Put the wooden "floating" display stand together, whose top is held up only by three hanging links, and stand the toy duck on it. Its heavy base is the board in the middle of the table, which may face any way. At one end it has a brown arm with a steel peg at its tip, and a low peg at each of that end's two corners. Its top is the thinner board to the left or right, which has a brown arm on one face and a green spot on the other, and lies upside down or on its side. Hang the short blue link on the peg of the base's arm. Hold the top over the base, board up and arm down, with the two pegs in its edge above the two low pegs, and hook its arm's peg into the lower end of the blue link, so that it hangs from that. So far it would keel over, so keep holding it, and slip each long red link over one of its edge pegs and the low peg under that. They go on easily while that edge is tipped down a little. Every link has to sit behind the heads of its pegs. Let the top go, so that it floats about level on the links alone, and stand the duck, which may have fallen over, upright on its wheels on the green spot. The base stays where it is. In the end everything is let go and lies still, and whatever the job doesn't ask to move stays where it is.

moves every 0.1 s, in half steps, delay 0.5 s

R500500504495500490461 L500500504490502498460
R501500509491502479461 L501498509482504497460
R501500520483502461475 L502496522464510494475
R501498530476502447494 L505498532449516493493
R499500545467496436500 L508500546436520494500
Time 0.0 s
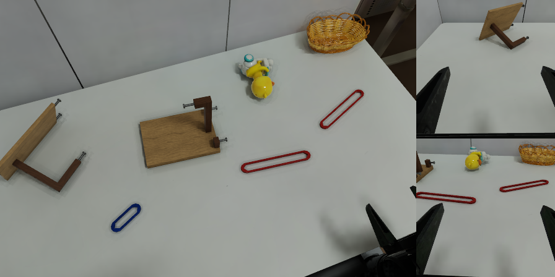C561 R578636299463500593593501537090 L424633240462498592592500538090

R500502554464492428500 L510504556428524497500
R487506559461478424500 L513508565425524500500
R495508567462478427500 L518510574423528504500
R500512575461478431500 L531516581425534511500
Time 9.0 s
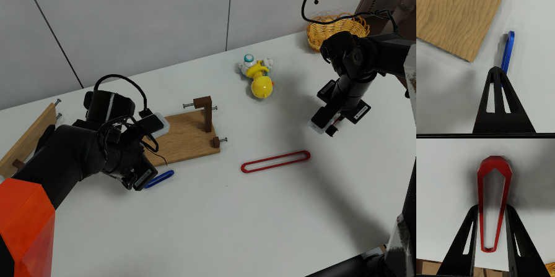C561 R575663361513598514431499572023 L466652318532591528565500424000

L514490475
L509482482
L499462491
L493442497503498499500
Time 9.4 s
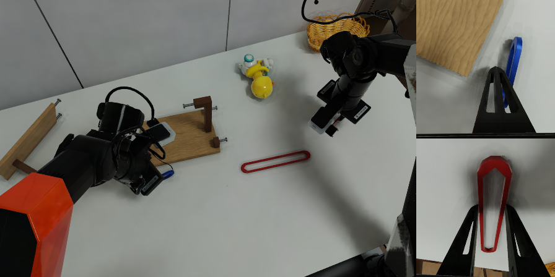C561 R575663361513598514431499572023 L468662318531591526566499424000

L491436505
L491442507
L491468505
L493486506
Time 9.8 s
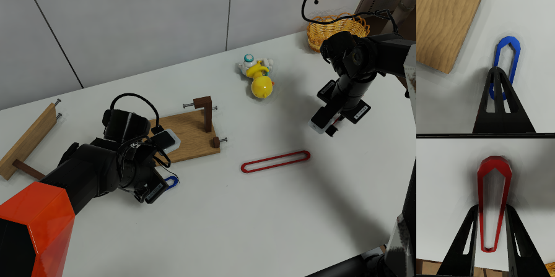C561 R575663361513598514431499572023 L470659313531592525565498424000

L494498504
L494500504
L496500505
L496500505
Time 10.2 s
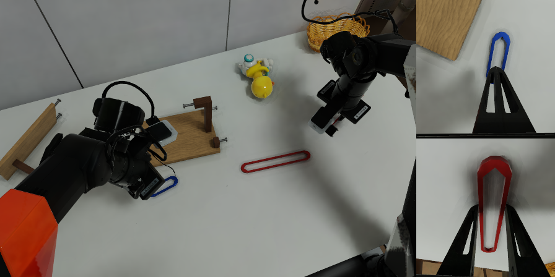C561 R575663361513598514431499572023 L470648313532591528565500424000

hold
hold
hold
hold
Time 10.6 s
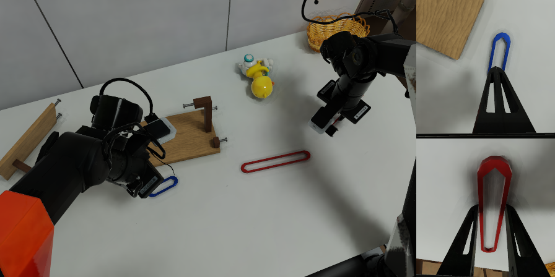C561 R575663361513598514431499572023 L469648314532591528566500424000

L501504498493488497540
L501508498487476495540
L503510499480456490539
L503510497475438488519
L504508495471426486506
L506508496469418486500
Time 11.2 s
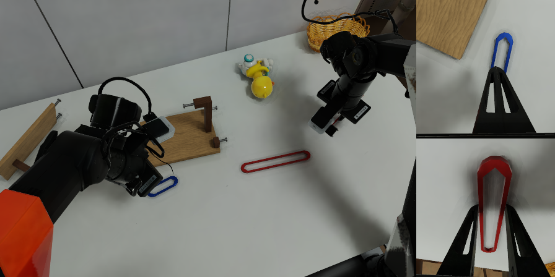C561 R575663361513598514431499572023 L469648314531591528567499426005

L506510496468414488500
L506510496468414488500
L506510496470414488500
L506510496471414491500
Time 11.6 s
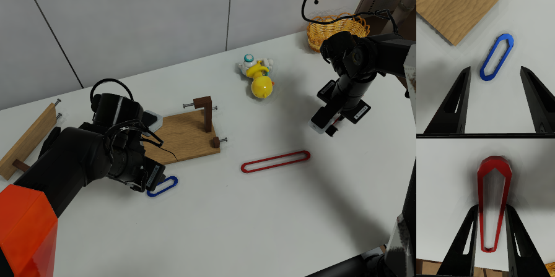C561 R575663361513598514431499572023 L468650313529593525589483459049

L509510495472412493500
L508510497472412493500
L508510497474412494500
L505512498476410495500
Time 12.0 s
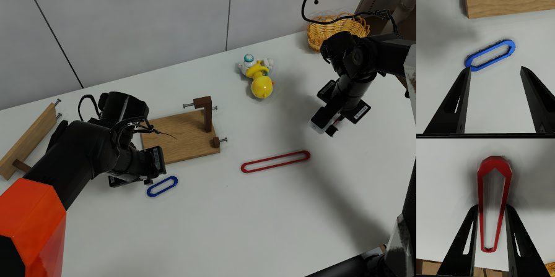C561 R575663361513598514431499572023 L468651313524595520592471528049

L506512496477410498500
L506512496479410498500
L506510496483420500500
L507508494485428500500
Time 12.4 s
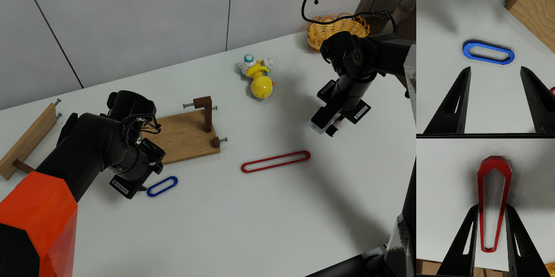C561 R575663361513598514431499572023 L468653312518597514549479584049

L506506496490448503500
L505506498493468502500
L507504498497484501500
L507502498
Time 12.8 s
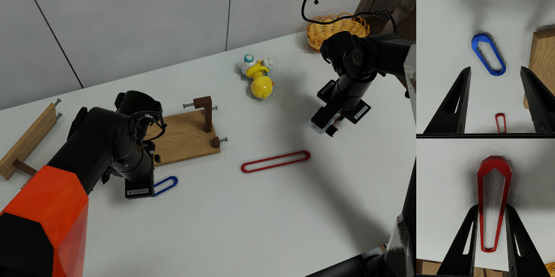C561 R575663361513598514431499572023 L468655311512599507475496597049

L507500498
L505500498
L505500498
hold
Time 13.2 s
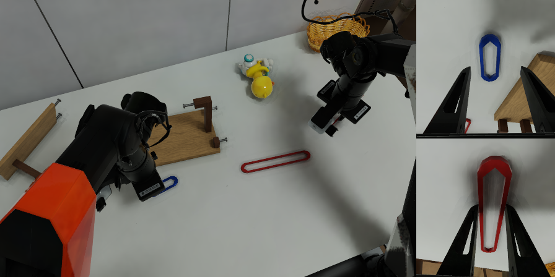C561 R575663361513598514431499572023 L468656311509599505449500586049

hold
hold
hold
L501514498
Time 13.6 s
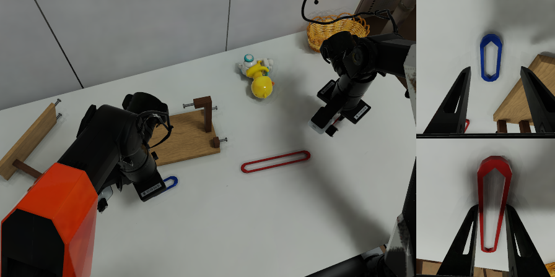C561 R575663361513598514431499572023 L468656311509599505449500586049

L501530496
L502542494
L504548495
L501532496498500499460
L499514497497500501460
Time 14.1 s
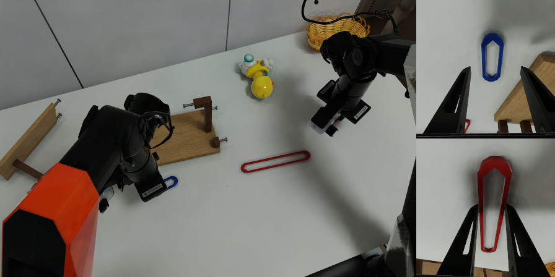C561 R575663361513598514431499572023 L469656311509599505449500586049

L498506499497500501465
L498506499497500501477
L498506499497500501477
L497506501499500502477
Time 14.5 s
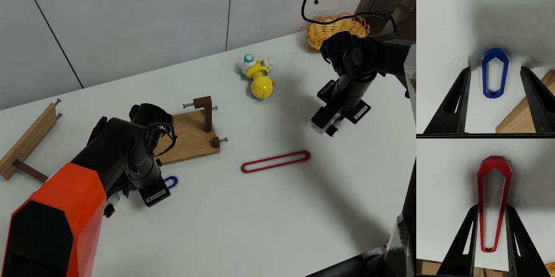C561 R575663361513598514431499572023 L470664310509599506449500586035

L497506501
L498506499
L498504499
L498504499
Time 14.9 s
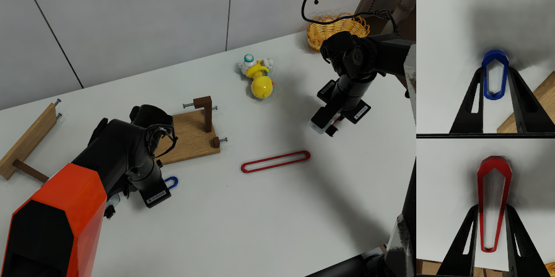C561 R575663361513598514431499572023 L470664310509599505449500586023

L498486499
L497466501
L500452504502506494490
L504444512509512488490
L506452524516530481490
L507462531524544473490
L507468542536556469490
